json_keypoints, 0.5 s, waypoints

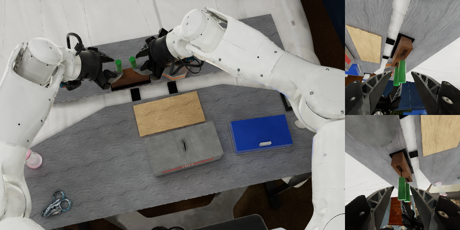R 581 55 282, 26 64 -72, -93 36 -1, 45. L 577 117 284, 29 -62 -73, 91 40 2, 47. Camera 72 65 1143, 35 -8 -93, -22 -98 0
{"right": {"points": [550.0, -21.9, 368.5, 610.8, 43.6, 282.1, 550.5, 66.8, 281.5]}, "left": {"points": [542.4, 190.5, 372.0, 607.4, 130.2, 284.5, 546.1, 103.1, 283.2]}}

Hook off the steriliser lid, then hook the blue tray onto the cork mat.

{"right": {"points": [553.4, -12.4, 357.2, 611.3, 54.1, 270.6, 556.1, 75.2, 270.1]}, "left": {"points": [546.7, 182.9, 360.3, 606.4, 120.5, 272.5, 555.6, 98.0, 271.6]}}
